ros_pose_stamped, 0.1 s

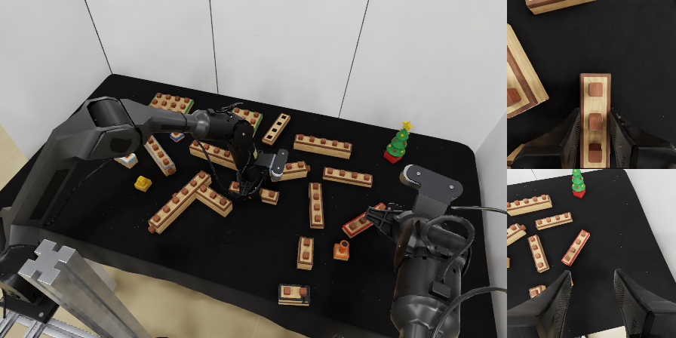R 234 -345 224, 66 -10 -75, -16 -99 -1, 47. L 358 -41 17, 1 -26 -97, -100 -5 0, 31. Camera -133 -193 736, 60 20 -77, 32 -95 0
right_pose: {position: {x: 0.2339, y: -0.3450, z: 0.2239}, orientation: {x: 0.931, y: -0.078, z: 0.355, w: 0.024}}
right_gripper: {position: 0.0473}
left_pose: {position: {x: 0.3582, y: -0.0412, z: 0.0172}, orientation: {x: 0.718, y: -0.683, z: 0.093, w: 0.092}}
left_gripper: {position: 0.0309}

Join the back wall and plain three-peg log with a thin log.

right_pose: {position: {x: 0.2340, y: -0.3447, z: 0.2238}, orientation: {x: 0.931, y: -0.077, z: 0.355, w: 0.024}}
right_gripper: {position: 0.0476}
left_pose: {position: {x: 0.3603, y: -0.0417, z: 0.0193}, orientation: {x: 0.720, y: -0.681, z: 0.097, w: 0.090}}
left_gripper: {position: 0.0000}
